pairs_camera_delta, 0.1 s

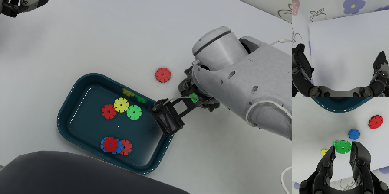R 107 -4 962, -9 22 97, -54 -83 14, 30. L -236 -228 851, 48 -55 69, 80 59 -9, 121. Camera 1037, 0 -18 -98

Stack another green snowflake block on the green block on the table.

R: position x=+45 y=-10 z=+30 rotation rx=-0.1 ry=+1.3 rz=+3.5 grip=-6
